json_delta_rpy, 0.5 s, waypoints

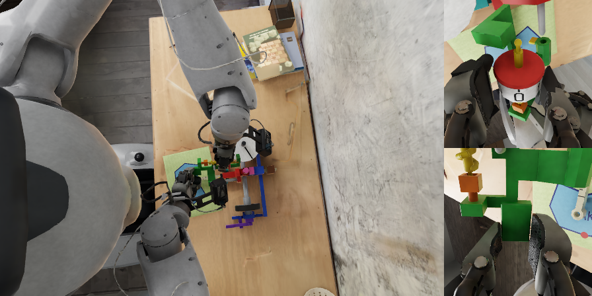R 230 57 165, 24 65 -72, 2 -74 -67, 26. L 323 77 194, -10 -33 -94, -13 -93 34, 40. Camera 310 -26 949, 2 19 -98, 99 -10 0

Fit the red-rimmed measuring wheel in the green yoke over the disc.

{"right": {"position": {"x": 0.2, "y": 0.0, "z": 0.2}, "rotation": {"roll": -0.1, "pitch": 0.1, "yaw": 0.0}, "grip": 0.00}, "left": {"position": {"x": -7.9, "y": 1.8, "z": -1.2}, "rotation": {"roll": 0.1, "pitch": 1.8, "yaw": 1.3}, "grip": 0.00}}
